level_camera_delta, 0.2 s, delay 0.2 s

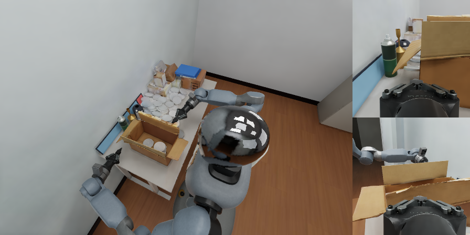R -30 835 568, -69 31 -66, -69 0 72, 0. L -383 944 433, 23 35 91, 97 0 -25, 0. Camera 1071, 0 80 60, 100 0 0

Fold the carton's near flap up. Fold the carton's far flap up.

R505500504500500500500 L494506501499500500500
